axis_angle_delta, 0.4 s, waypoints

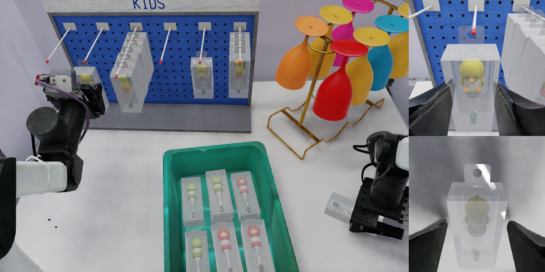R 244 -336 23, -10 -16 -98, -87 50 1, 71. L 473 312 244, 97 -3 23, -4 -100 1, 48. Camera -122 -4 751, 65 5 -76, 2 -100 -4

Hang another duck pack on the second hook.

right position: 0.0 0.0 0.0; rotation: 0.10 0.99 0.10 0.1; gripper: 7.2
left position: 1.0 0.0 0.2; rotation: -0.63 -0.77 0.15 0.3; gripper: 3.5
